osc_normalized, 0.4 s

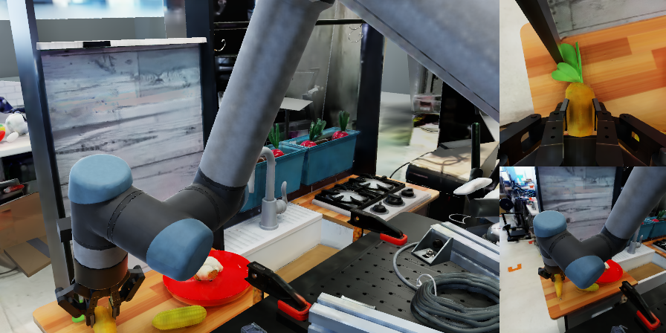R 603 305 41, 35 -8 -93, -23 -97 0, 25. Camera 4 562 494, 67 -67 -31, -71 -71 0

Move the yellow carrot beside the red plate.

[0.000, 0.000, 0.058, 0.000, 0.000, 0.000, 1.00]
